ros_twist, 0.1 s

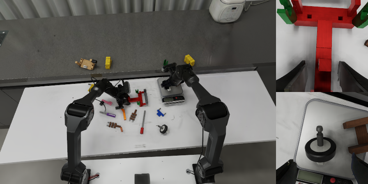R 464 -198 100, 28 10 -96, 36 -93 1, 74. L 420 66 15, 3 -54 -84, -100 -7 1, 40. Camera -98 10 933, 53 -1 -85, -5 -100 -2

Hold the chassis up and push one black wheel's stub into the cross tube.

right_twist: {linear: {x: 0.000, y: 0.000, z: 0.000}, angular: {x: 0.00, y: 0.00, z: 0.00}}
right_gripper: {position: 0.074}
left_twist: {linear: {x: 0.000, y: 0.000, z: 0.000}, angular: {x: 0.00, y: 0.00, z: 0.00}}
left_gripper: {position: 0.036}
